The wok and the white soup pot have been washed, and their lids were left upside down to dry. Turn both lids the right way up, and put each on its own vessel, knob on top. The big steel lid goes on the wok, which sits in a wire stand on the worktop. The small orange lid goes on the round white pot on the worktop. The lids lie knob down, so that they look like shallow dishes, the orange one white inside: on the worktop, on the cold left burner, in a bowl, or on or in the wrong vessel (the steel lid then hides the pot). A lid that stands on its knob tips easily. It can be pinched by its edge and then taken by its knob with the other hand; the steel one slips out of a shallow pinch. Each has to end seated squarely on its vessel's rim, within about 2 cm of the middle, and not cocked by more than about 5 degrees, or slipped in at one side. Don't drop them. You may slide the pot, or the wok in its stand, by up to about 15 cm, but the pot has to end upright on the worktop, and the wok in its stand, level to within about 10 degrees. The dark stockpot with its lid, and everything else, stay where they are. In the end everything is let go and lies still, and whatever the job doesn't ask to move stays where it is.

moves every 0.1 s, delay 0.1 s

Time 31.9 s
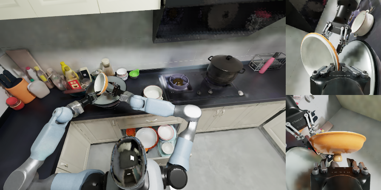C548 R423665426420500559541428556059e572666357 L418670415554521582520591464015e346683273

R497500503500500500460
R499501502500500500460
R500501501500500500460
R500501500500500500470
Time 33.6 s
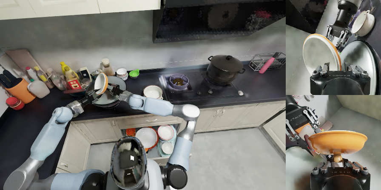C548 R422665428420501560541428556030e570666357 L418669415554520582520592465044e346683273

L499503500
L499503500
L496502495
L493501491
L486496479
L481493469
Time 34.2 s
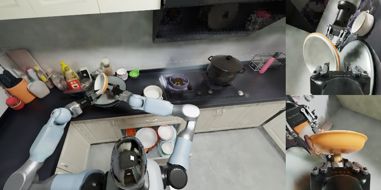C548 R422665428420500560541428556030e570666357 L416669412554520582520591464044e346685270

R507499500503500497490 L480490467
R515497501506501495490 L484491468
R532494503511503489490 L491493474
R544495501516504483490 L497494479
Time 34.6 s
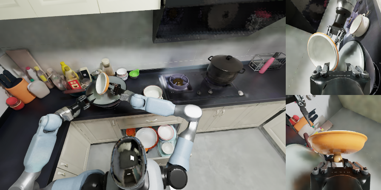C548 R426664428420501560537422551030e574664354 L408666399554520582520591464044e346694261

R550491502518504481490 L501496481
R549494502518504480490 L501496482
R549495504518504480490 L502496482
R549497505517504479490 L502496482
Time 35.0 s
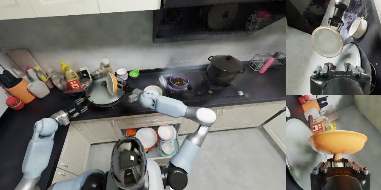C548 R446661429424506565515405526030e587656343 L408664392554520582520591465044e347699257

R547498505517503479490 L501496482
R546497506517502479490e523495474 L501496482
R545500508516503478490e520498476 L501496482
R544501509515503479490 L502496482
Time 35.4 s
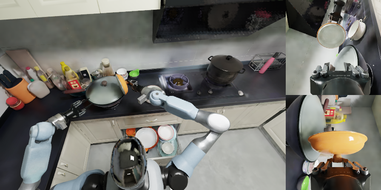C548 R465660431430512570484401500030e597652331 L408662385554520582520591465044e348703254

R541502509515501478490 L501497485
R542504511515501478490 L501498488
R542504514514502478490 L501500494
R541505515514502478490 L501500498
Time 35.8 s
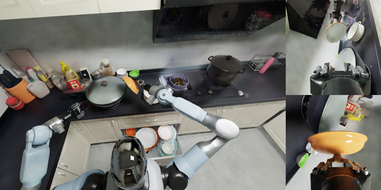C548 R482661434435518574453414479030e603650322 L408660379554520582520591465044e349706252

R538505515514501477490
R538508516513501477490
R536509517512500477490e506503493
R535510518512500477490e505504495
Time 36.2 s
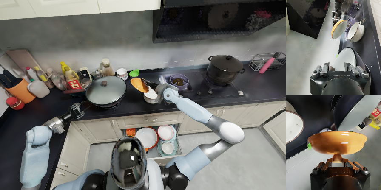C548 R496665439441524577427442463030e605649317 L408660379554520582520591465044e349706252

R533512519512500478490
R531515519511499477490
R530515520510498476490
R529515521510498476490
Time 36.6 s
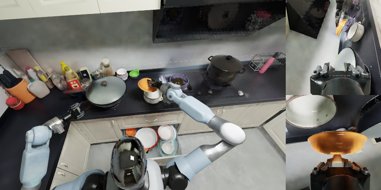C548 R508671445448529580414478453030e606650316 L408660379554520582520591465044e349706252

R520522515507499485490
R512529509503500493490
R505528503501500497490
R501520501
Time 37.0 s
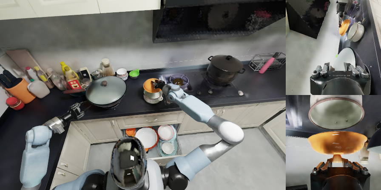C548 R515680450453532582413500450030e606650316 L408660379554520582520591465044e349706252

R501509501
R502504502
R502501502
R502501502
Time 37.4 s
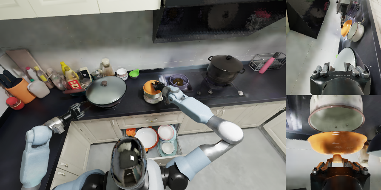C548 R515683450453532582413500450030e606651317 L408660379554520582520591465044e349706252

R501501502
R501501502
R502501502
R502501502
R502501502
R502501502
R502501502
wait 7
R500507500
R500514500
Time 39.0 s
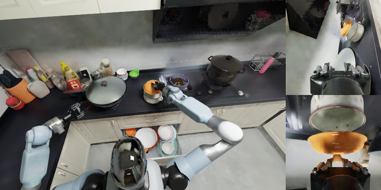C548 R515683451453532582413500450030e606651317 L408660379554520582520591465044e349706252

R499523498
R498526498
R498523498
R499519498
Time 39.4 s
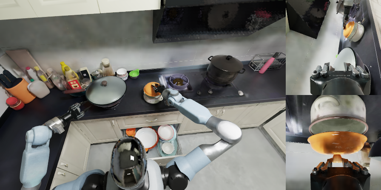C548 R516691451453531583413500451030e607653318 L408660379554520582520591465044e349706252

R499512498
R499509498
R498506498
R499506499
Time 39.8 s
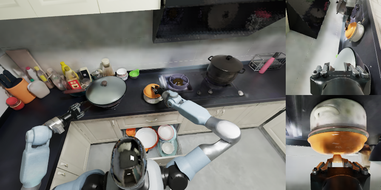C548 R516696451453532583413500451030e607654319 L408660379554520582520591465044e349706252

R499504499500500500531
R499502498500500500531
R498501498500500500527
R498502498499500500510
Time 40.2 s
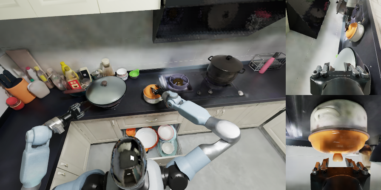C548 R516696451454531583413500451054e607655319 L408660379554520582520591465044e349706252

R498502498
R498502497
R498501498
R498501498
R498501498
R498501498
R498501498
R498501498
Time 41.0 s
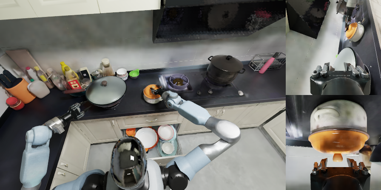C548 R516697451454532583413500451060e607655319 L408660379554520582520591465044e349706252

R498501498
R498501499
hold
R502496495
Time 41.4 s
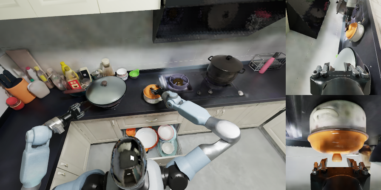C548 R515697451454532583413500451060e607655319 L408660379554520582520591465044e349706252

R505492490
R512482479
R516476470
R518467466
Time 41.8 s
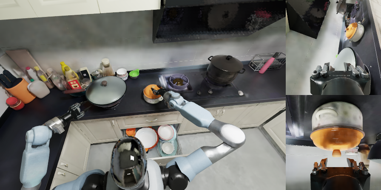C548 R519691445454532583413500451060e611656313 L408660379554520582520591465044e349706252

R517465464
R517462466
R515460467
R513463471
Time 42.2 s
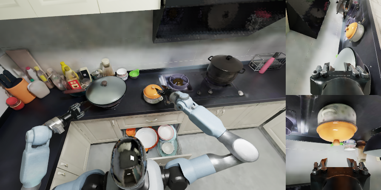C548 R527678431454533582413500451060e618663300 L408660379554520582520591465044e349706252

R511468475
R507479484
R504486490
R503495495
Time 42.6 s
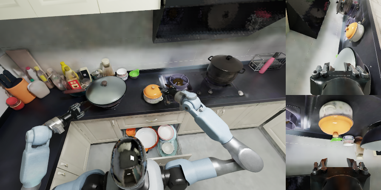C548 R531667422454532583413500451060e621669294 L408660379554520582520591465044e349706252

R501498498
hold
hold
hold
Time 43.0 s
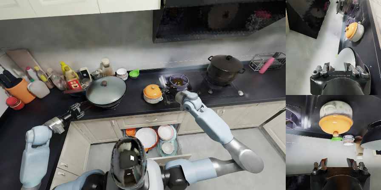C548 R532666422454532583413500451060e622669293 L408660379554520582520591465044e349706252

hold
hold
hold
hold
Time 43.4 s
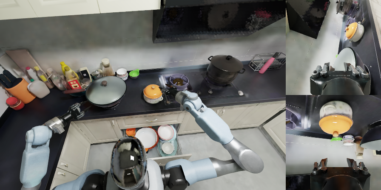C548 R532666421454532583413500451060e622670293 L408660379554520582520591465044e349706252

hold
hold
hold
hold
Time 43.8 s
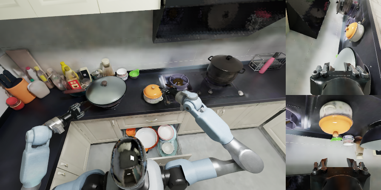C548 R531666421454532583413500451060e622670293 L408660379554520582520591465044e349706252

hold
hold
hold
hold
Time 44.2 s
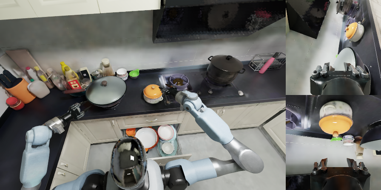C548 R531666421454532583413500451060e622670293 L408660379554520582520591465044e349706252

done
